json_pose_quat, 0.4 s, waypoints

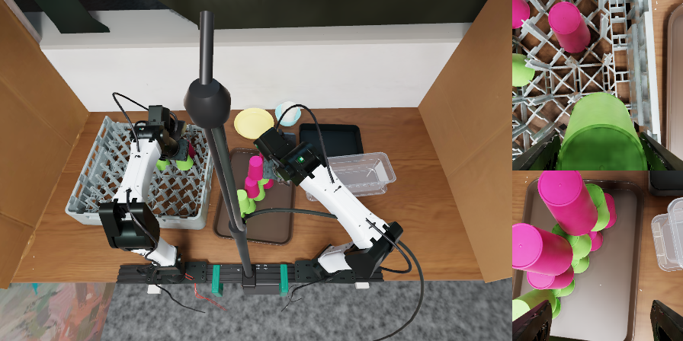R 250 -96 300, 51 4 -86, -5 -100 -7, 60. L 365 242 218, 40 -7 -91, -14 -99 1, 47. Camera -180 -34 1010, 51 1 -86, 0 -100 -2
{"right": {"position": [0.250, -0.096, 0.300], "rotation": [0.028, -0.963, 0.034, -0.265], "gripper": 0.060}, "left": {"position": [0.365, 0.242, 0.218], "rotation": [0.019, 0.976, -0.067, 0.208], "gripper": 0.047}}

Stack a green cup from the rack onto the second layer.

{"right": {"position": [0.184, -0.187, 0.308], "rotation": [0.016, -0.967, 0.019, -0.255]}, "left": {"position": [0.292, 0.122, 0.290], "rotation": [0.056, 0.949, -0.192, 0.243], "gripper": 0.036}}
